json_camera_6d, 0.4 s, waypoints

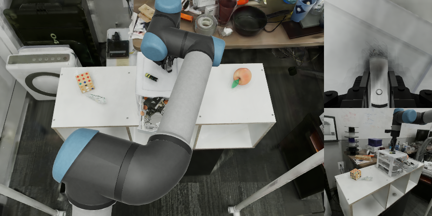R 18 -164 1053, 0 46 89, 89 -41 21, 16. Camera 1053, 0 -46 -89
{"arm": {"position": [0.018, -0.164, 1.053], "rotation": [-0.464, -0.785, 0.410, 0.886, -0.412, 0.214], "gripper": 0.016}}

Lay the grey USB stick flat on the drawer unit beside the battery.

{"arm": {"position": [0.018, -0.164, 1.054], "rotation": [-0.464, -0.785, 0.411, 0.886, -0.411, 0.215], "gripper": 0.056}}
